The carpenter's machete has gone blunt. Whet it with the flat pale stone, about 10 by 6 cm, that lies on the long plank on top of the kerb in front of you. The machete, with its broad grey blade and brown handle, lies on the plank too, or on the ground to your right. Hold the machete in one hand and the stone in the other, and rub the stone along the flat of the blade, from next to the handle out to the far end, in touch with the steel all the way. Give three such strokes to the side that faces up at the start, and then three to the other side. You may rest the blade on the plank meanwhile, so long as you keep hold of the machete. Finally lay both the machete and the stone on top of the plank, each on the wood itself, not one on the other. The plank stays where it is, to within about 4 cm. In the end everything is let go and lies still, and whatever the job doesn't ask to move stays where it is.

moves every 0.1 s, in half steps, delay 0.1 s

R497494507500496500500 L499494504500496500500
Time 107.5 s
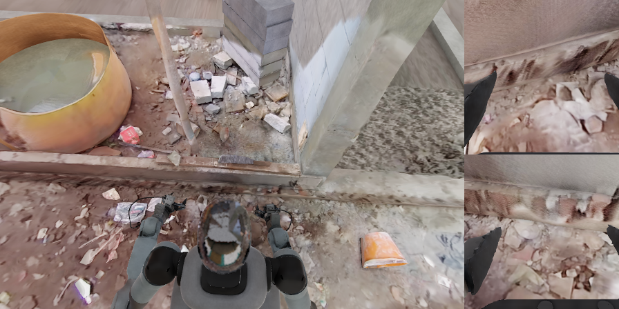C560 R551856367491561578599503510092e577795220 L425849379530558576593499464093e398788232

R494486511500490498500 L498488511498490500500
R491468526497478496500 L496472523498480498500
R487454537497470496500 L495458536498474498500
R489440549499466496500e598486577 L494448542498470498500
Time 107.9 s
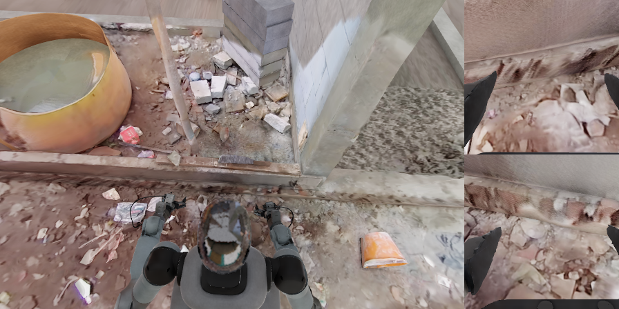C560 R548853369482563575598502521092e583794225 L423847381522560577597499474093e402791232

R487440551499464494500e607476590 L494444544498466498500e541538531
R485440552499462492500 L494442546500466498500e530534541
R483442548497462494500 L500444545498468498500
R487444547497464494500 L498446543497466496500
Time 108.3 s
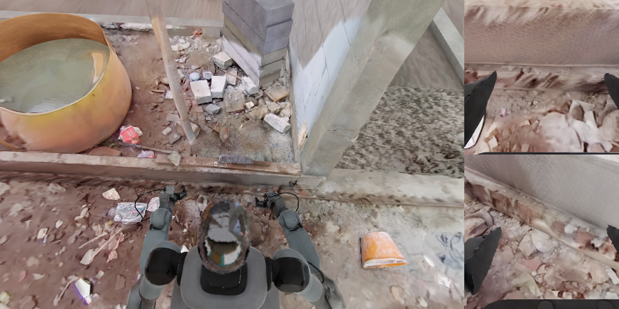C560 R544842378465566567589501546092e602790242 L420838389502562578600497499093e408798240

R489446549499464494500e582442611 L496448542496468501500
R487448551497464494500e577434616 L500454545496470499500e472510597
R493452550496464491500 L499456549496470501500e496518605
R490460557497466493500 L497468558498470500500
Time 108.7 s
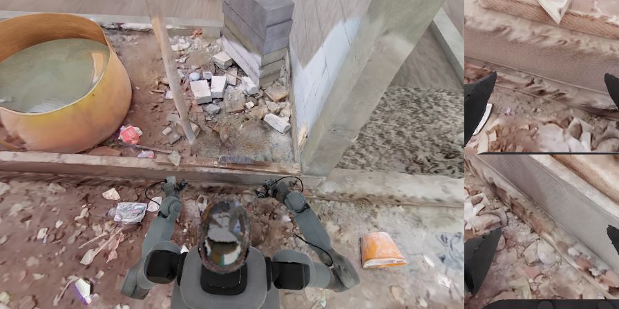C560 R540831386451568554574500568092e615780263 L418829397483565574597497524093e401799257

R491468561497466494500 L502480563498472498500
R494476566497466494500e507456613 L500490563495474497500e540518604
R495480570497468494500e497458613 L496490566496474499500e531504608
R495486570497470494500 L492490567496474501500
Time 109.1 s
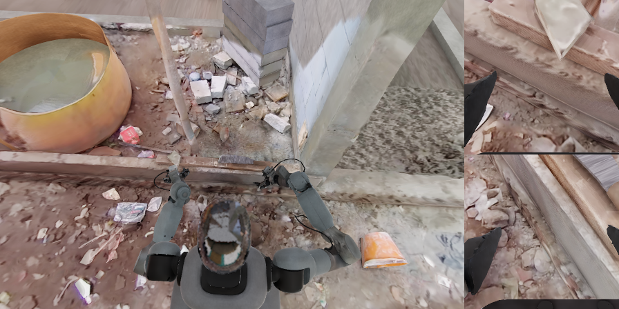C560 R537824397441571538554499584092e618773286 L417824409469567568590497544093e409804277

R491486569497470494500 L498494565496474499500
R492486567497470494500 L496494562496474499500e531484600
R493484560497474496500 L496494554496476499500e511474591
R499490547498482498500 L494494542496484501500
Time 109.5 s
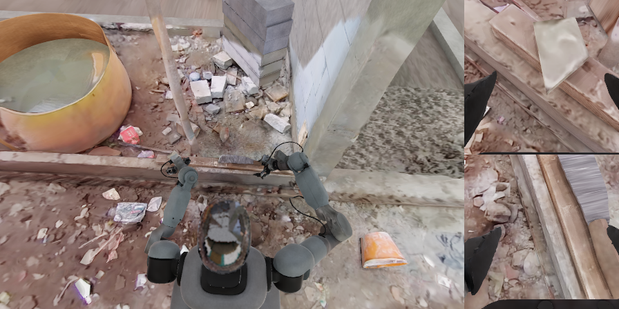C560 R535821409436574523533499594092e612767306 L416822421458569559580498560093e418803296

R499494537498486498500 L498498533496488499500
R500496531497488496500 L499500527498488498500
R497494527498490498500e478468545 L499498525498490500500e497480539
R498496523500492498500e484470536 L497500519498492500500e488478535
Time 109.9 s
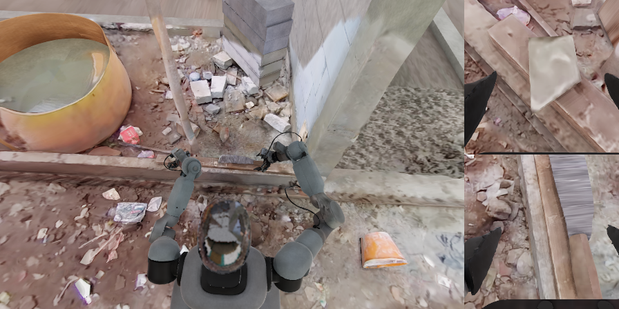C560 R534819416435575514522500597092e605763318 L415821427453570553574498567093e421800307

R503500518499492496500 L493496518498494502500
R498498513498494498500 L498498513498494500500
R498496513498494500500 L500500512
R499498515500494498500 L500498512500494500500e509492517
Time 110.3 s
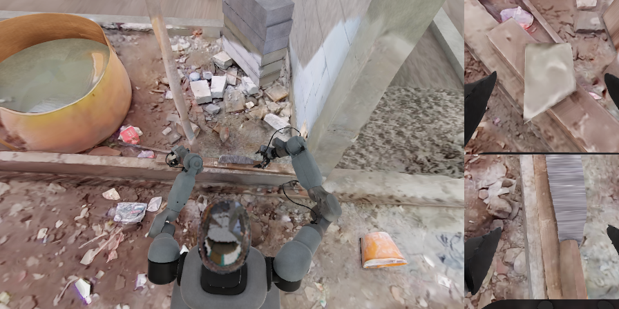C560 R533818419435575510517501599092e602758324 L414821430450571550571499571093e421797312

R499498516500494498500e486472525 L498498513500494500500
R498498509e495478517 L501498508
R505502505 L497498505
L498500502
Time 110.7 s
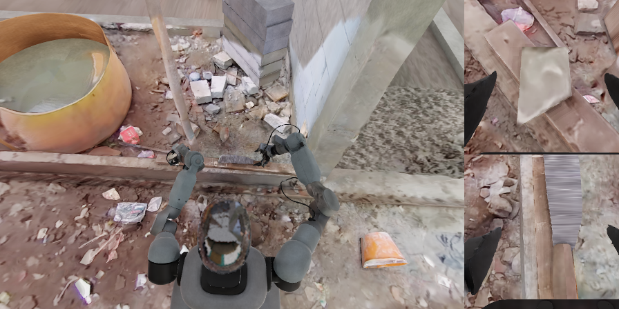C560 R533818421435576508514501599092e600755327 L414821432449571549569499573093e422797314

hold
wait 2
R504506501 L498502502
R507512505500500498500 L495508505
R518528507500500492500 L489520508
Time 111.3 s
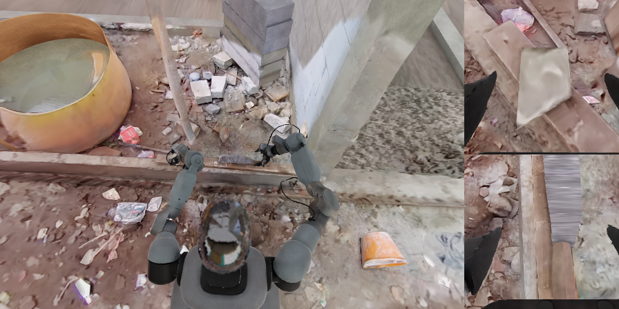C560 R534818421436576508514501599092e599755328 L414821432449571549569499572093e422797315

R522538510500498490500 L484528511
R524544510500498492500 L481536510e482492503
R522542508499500494500e490490512 L485536509e482492501
R520536506499500494500e494488509 L487530507
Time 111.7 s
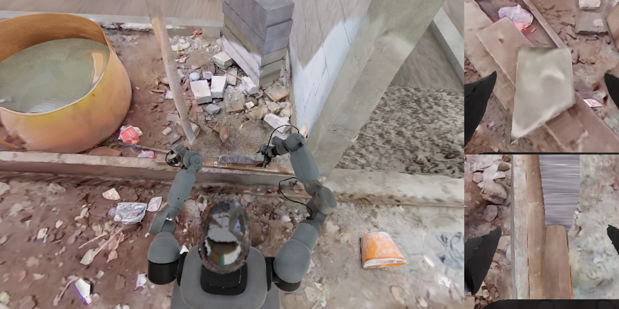C560 R537826423440579508513500599092e597755329 L412827434449571549569499573093e421796315

R515532505 L493524505
R507524503 L494520501
R506522501 L496516501
R506522499 L496516499
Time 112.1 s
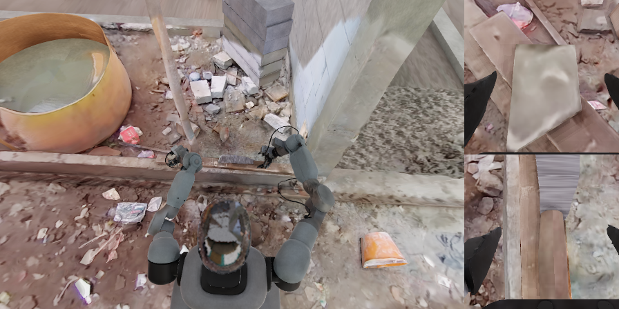C560 R540831424442581508512500599092e595754331 L411831436449571549569499573093e420796315

R504520499 L496516499498498502500
R502514498e502494502 L497514496
R502514498e504492501 L502512498
R508516499 L500510500
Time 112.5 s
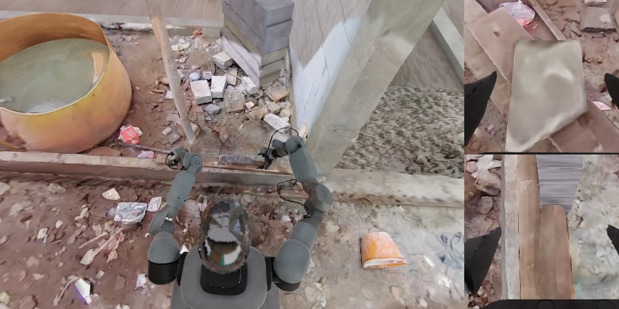C560 R540834424441581507512500599092e595754332 L410833436448571548568500573093e420796315

R508512500 L500510500
R500506500 L502508498
R498504498 L502504498
R497504496 L502504498
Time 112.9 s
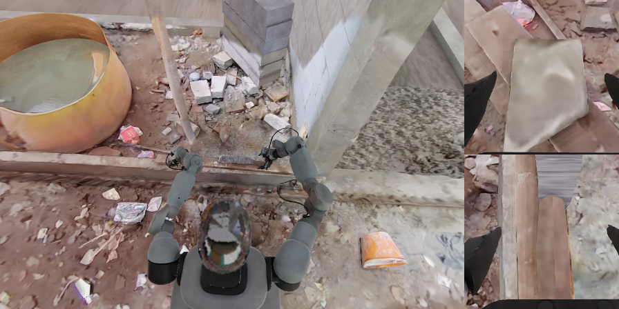C560 R541835424442581507512500599092e594754332 L410834436448571548568500573093e420796315

R499504496 L502504498
R499504496 L502504498
L502504498
hold
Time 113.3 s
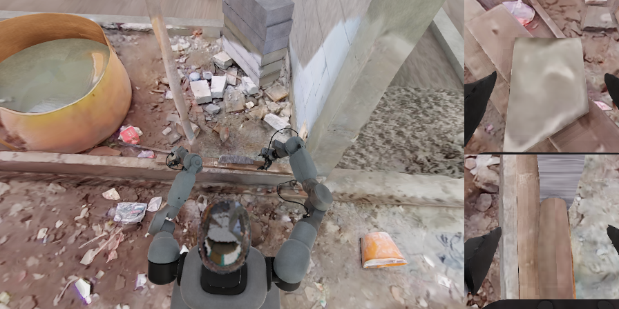C560 R541836424442581507512500599092e594754332 L410834436448571548568500573093e420796314

hold
hold
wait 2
R500500500500500498460 L500500500500500500460
R500500500500500498460 L500500500500500500460
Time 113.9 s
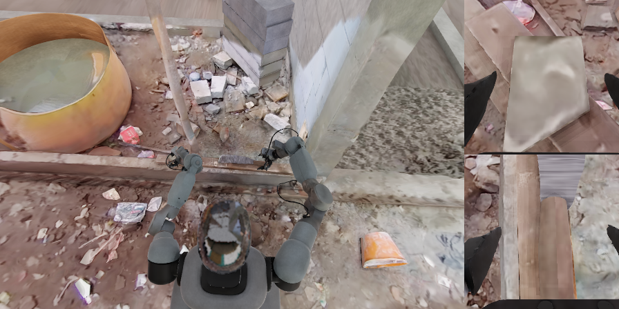C560 R541836424442581507512500599089e595754332 L410835435448571548568500573089e420796314

R500498502502500500460 L500500500500500500460
R500498502502500500460 L500500500500500500460
R500498500500500500460 L500500502502500500460
R498500500500500500460 L500500500500500500460
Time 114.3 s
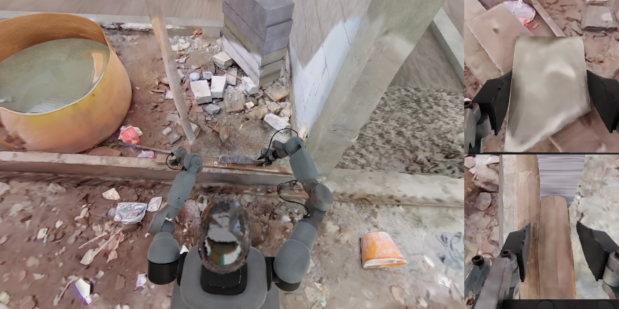C560 R541836424442581508512500599035e595754331 L410835435448571548568500573063e420796314

R498500500500500500472 L500500500500502500460
R498500500500500500473
R498500500500500500473
hold
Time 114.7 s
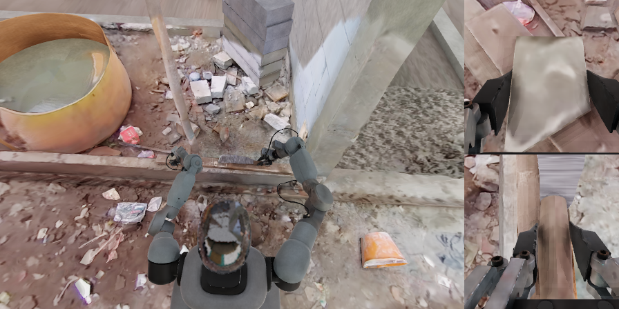C560 R541836424442581508512500599028e595754331 L410835435448570549568500573063e420796314

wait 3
R500498500 L502490500
L504478499
R500494498 L520462498500508500490
R500490498500502500490 L535450500500514500490
R502484491498508500490 L548454495502520500490
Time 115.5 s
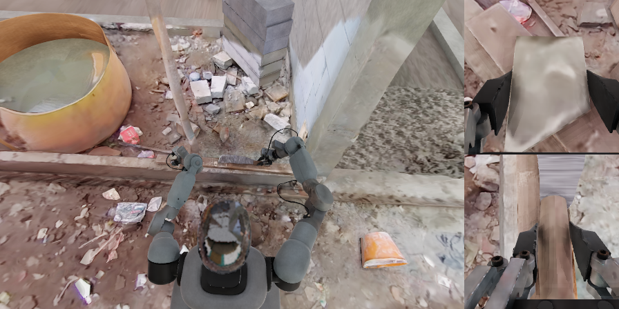C560 R541836423443582507513500599028e596754331 L413832434451572549572501570063e419796314

R506478489498510498490 L557464491500524500490
R504476481496512499490 L565472490500526500490
R500474478496516501490 L566468492500526500490e471490499
R503478471496518501490e548488462 L563470490500526500490e462484503
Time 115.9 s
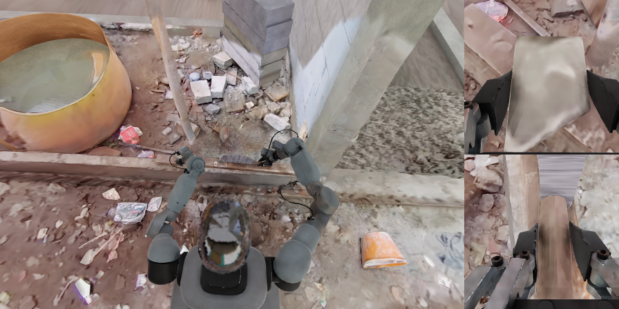C560 R542833420445583510522503598028e601753327 L426827432461573556583501556063e418797311

R506482468496518499490e546488463 L558464493500524502490
R506488466493518497490 L564462496502524502490
R502488467494518499490 L566464494502526502490e468478514
R502488467496518501490 L566470492500528500490e459470518
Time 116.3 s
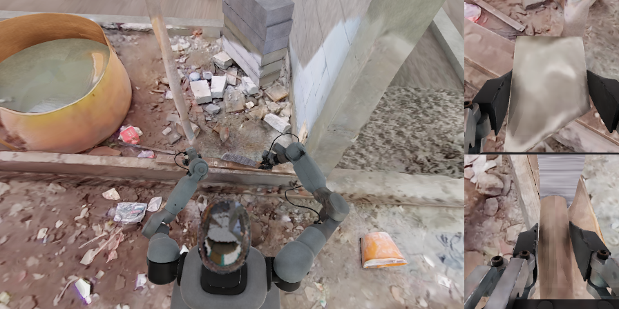C560 R543832415448584514536507593028e609752320 L440823429472574561592502540063e413795311

R502486469496520499490 L560470495500526502490
R502488469494520499490 L566474496502526500490
R500486469494518501490 L570482493500526500490e473472519
R505488471496518499490e530466476 L566486492500526500490e466462527
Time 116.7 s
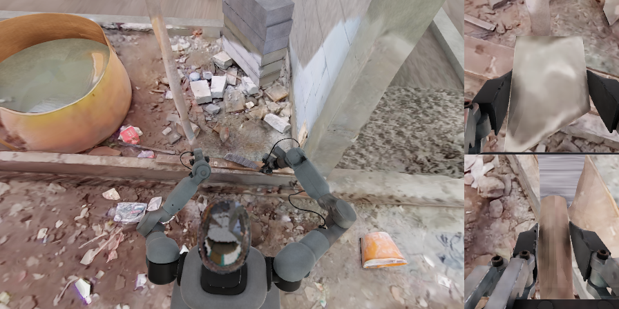C560 R544831408452586517550510586028e615752313 L454821427485576563598502521063e408791314

R505488471496518499490e537420489 L560482497502526502490
R507494472495514497490 L566484494500526500490
R512500475497512494490 L568486493500528500490e483468526
R509504482498510498490 L568484495500528500490e478458533
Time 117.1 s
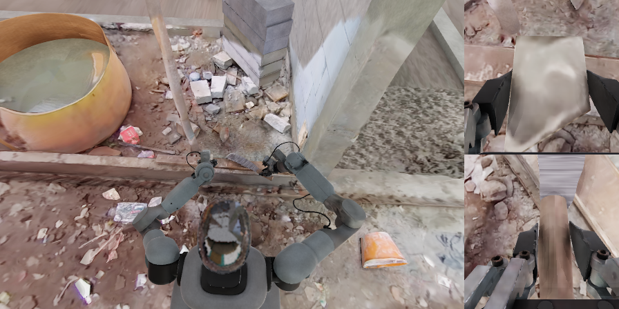C560 R544830403455587520560513579028e620743311 L468821424497577563600502502063e404786317

R506504487498506498490 L560484495500526500490
R505508493e502478502 L566484494500526500490
R502510498 L566486494500526500490e488458535
R502510500 L566486496502526500490
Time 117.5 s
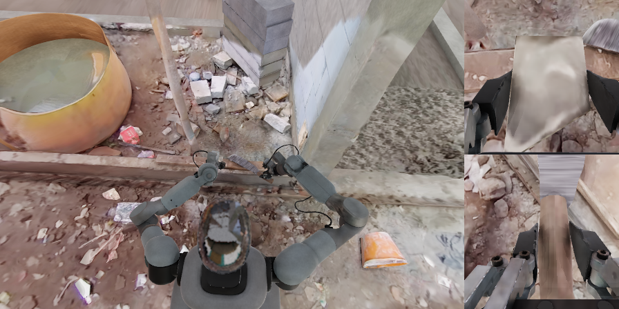C560 R545832401457588521564513576028e621738311 L482821421511579561598501481063e401780323

R502510498 L559486499502524500490
R502506498e500474508 L562490494500526500490e494442544
R502504500e498468511 L562490496500526502490e497436547
L557494499500524502490
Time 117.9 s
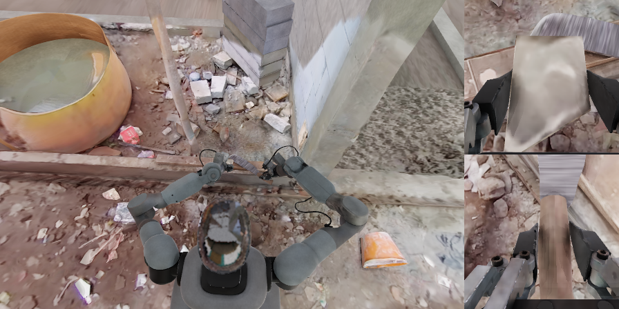C560 R545834400457588521564514576028e621736311 L496821418523580556593500463063e400771330

L551498500500520500490
L537496503502514500490
Re498472509 L528494507502512502490e505460526
Re496466511 L527496505502510500490e503456528
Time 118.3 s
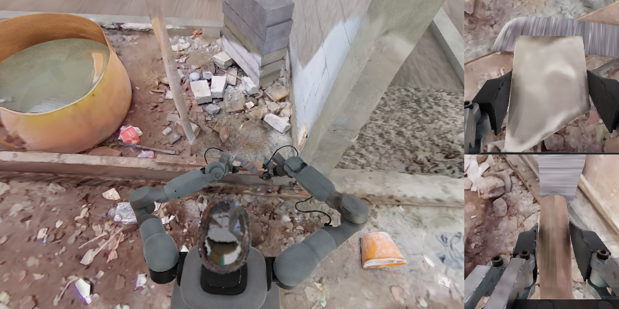C560 R545834400457588521564514576028e621734312 L506822416530581551587499450063e401764335

L524492508504508499490
L518494507502508500490
L516492507502506500490e504464520
Re494468511 L510490510e503454524
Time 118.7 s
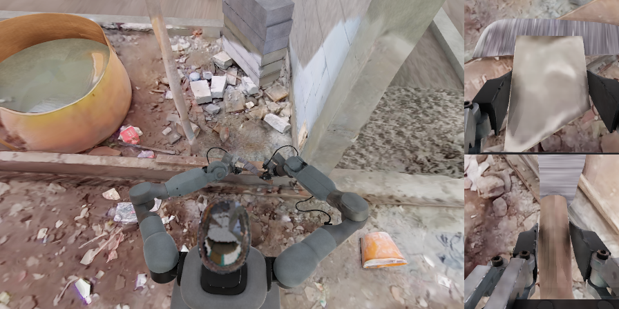C560 R545834400457588521564513576028e620730314 L511824414534581548583498444063e402759339

Re492462514 L510488510504504501490
L512492508502506502490
L516492507502506500490e508464519
L510490510e504454520
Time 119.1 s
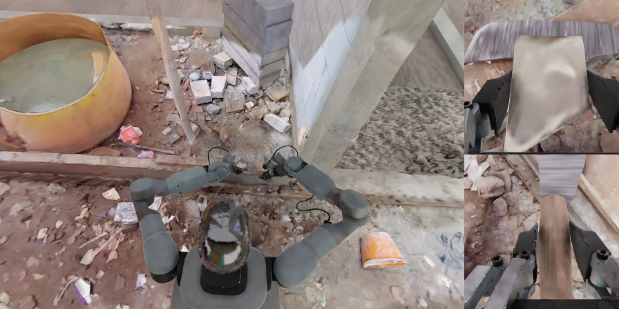C560 R545834400457588521564513576028e619727315 L513824414536581547581498441063e403753342

Re494476509 L501486514
Re494478509 L500488512
L502488510
L502488510
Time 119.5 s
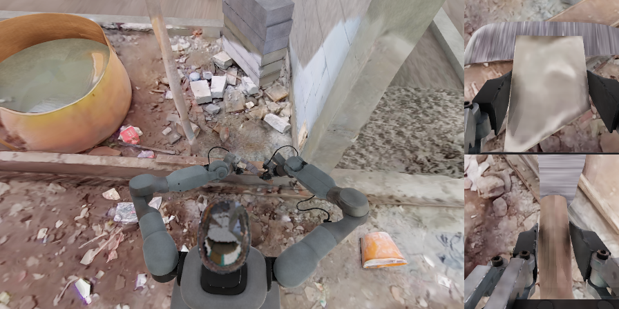C560 R545834400457588521564513576028e619725316 L514824414536581546580499441063e403749344

L502488510
L501492506
L500496502
hold
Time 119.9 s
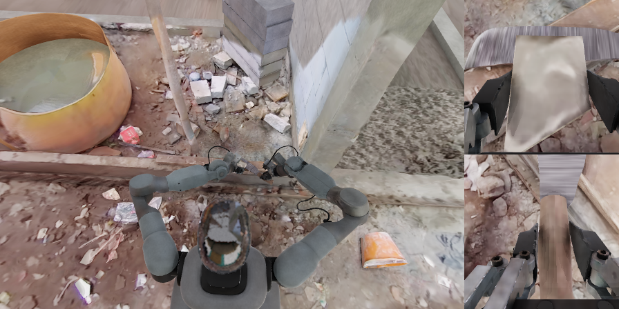C560 R545834400457588521564513576028e619724316 L514823415536580547581499441063e404748344

hold
hold
L529506503
L558514503
L569518499
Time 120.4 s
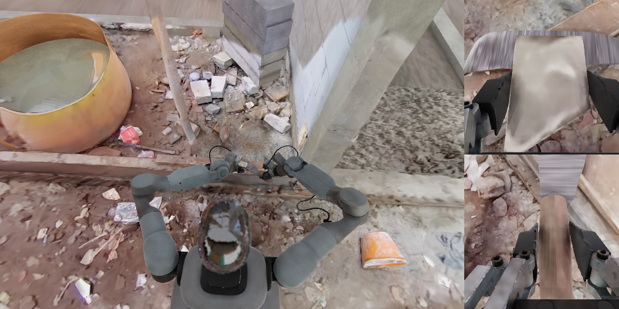C560 R545834400457588521564513576028e619724316 L518823416536580548581499441063e407748345

L561524499e561482529
L560526505e565476530
L558520505498502502490
L535530501
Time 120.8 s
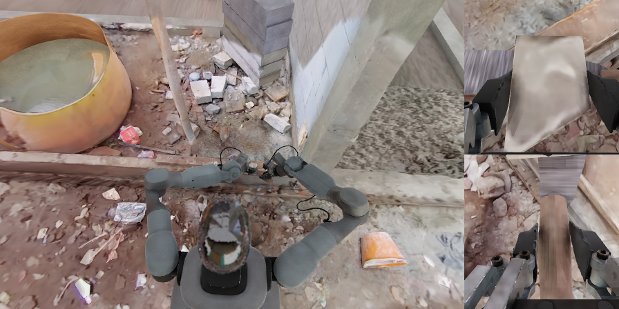C560 R545834400457588521564513576028e619724316 L532826416537580547580498440063e419747351

L514540499
L492536501e507492505
L485520505e499478506
L461508528
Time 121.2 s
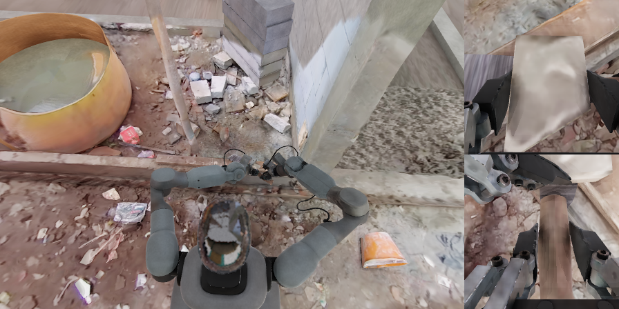C560 R545834400457588521564513576028e619724316 L535831416537580547580498440063e423747352

L443512543
L432512552
L434512549
L436512547
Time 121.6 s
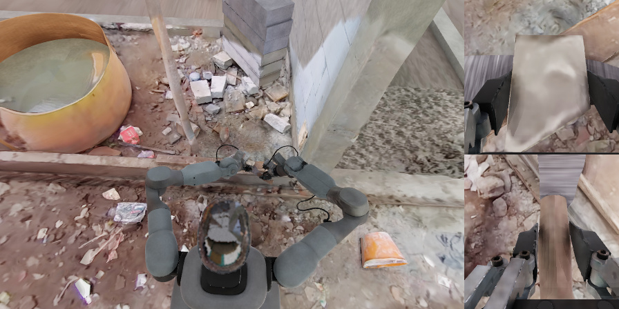C560 R545834400457588521564513576028e619724316 L526832424537580547580498440063e419744352

L434512547e479472498
L434512547e482470499
L430512548
L430512548
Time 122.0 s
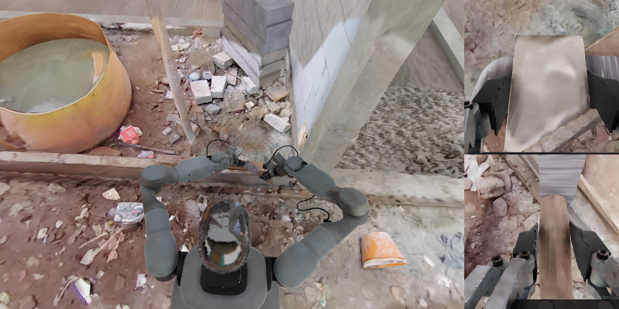C560 R545834400457588521564513576028e619724316 L515833432537580546580498440063e415740351

L431512546
L432512548
L430512548
L428512548
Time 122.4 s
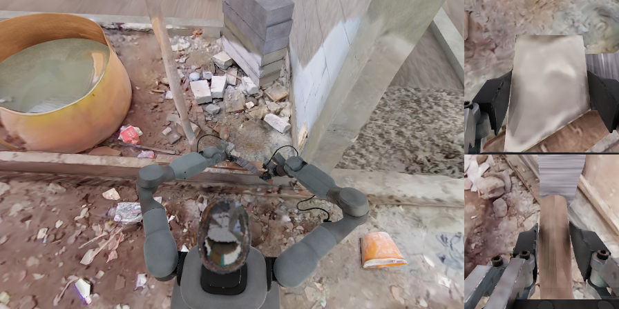C560 R545834400457588521564513576028e619724316 L504835441538580546579498439063e412738350

L462490526e496476503
L500468500e501466506
L544462473
L561476458
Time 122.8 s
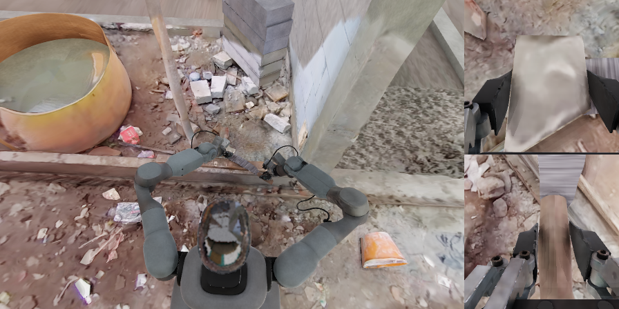C560 R545834400457588521564513576028e619724316 L499831445536580548581499441063e411735351

L562488450
L562488452
L560490454500500500490e522488510
L562492454e529486511
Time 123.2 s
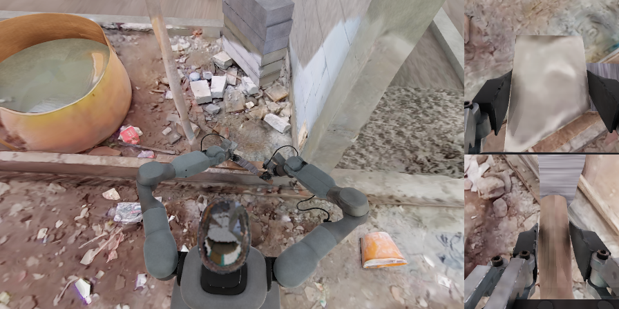C560 R545834400457588521564513576028e619724316 L511828437536581547581499441063e414734352

L562496450500502502490
L556500451
L560500450
L538502466
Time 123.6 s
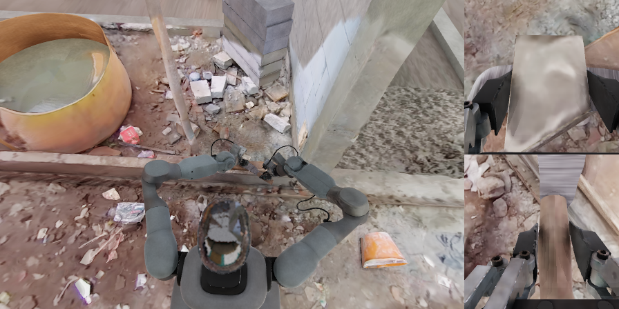C560 R545834400457588521564513576028e619724316 L523826428535580548581500441063e419732354

L536508465500502500490
L539514460
L560516442
L541512458
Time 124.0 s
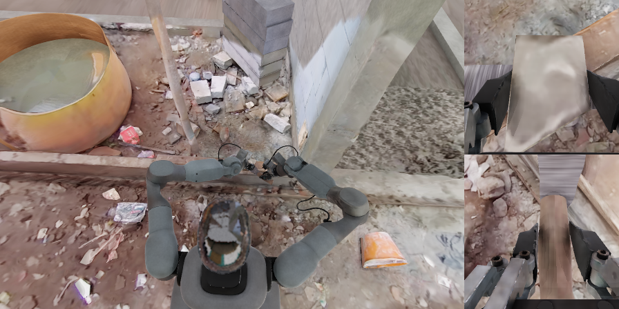C560 R545834400457588521564513576028e619724316 L531826421535580549581501441063e424734355

L516522479
L504536487
L497532493
L485520505
